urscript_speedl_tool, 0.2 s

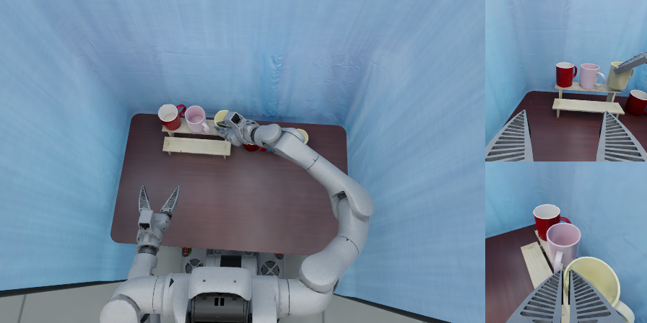R -87 1196 531, -60 68 42, 55 -4 84, 9. L -294 1189 276, 2 38 93, 100 -3 -1, 119. Camera 1412, 1 95 31, 100 -1 0

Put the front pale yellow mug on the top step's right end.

speedl(in_tool([0.009, 0.009, 0.021, 0.07, 0.00, -0.08]), a=5) # right
rq_move(255) # right
speedl(in_tool([0.000, 0.000, 0.000, 0.00, 0.00, 0.00]), a=5) # left
rq_move(3) # left
